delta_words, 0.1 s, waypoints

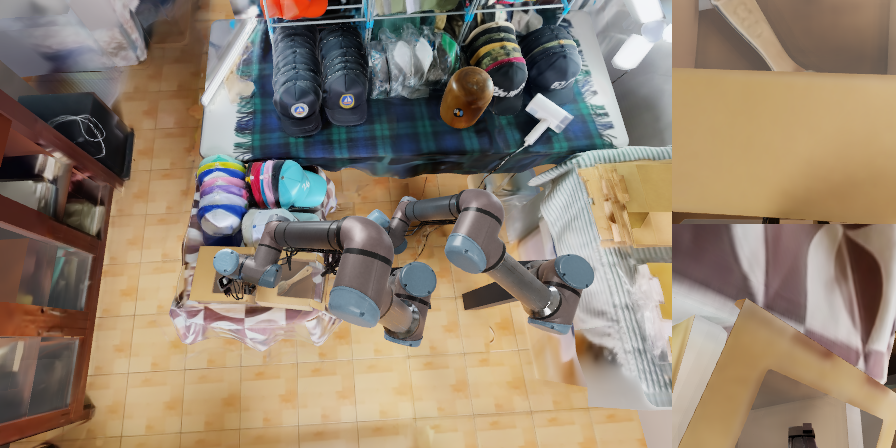R -51 1387 250, -67 46 -58, 65 0 -76, 0. L -304 1355 225, 7 100 -1, -5 0 -100, 21. Camera 1456, 0 95 31, 100 0 0

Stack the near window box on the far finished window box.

R left 11 up 4 near 8 tipnear 1 cw 2 tipleft 1 open 1 L tipaway 0 close 21
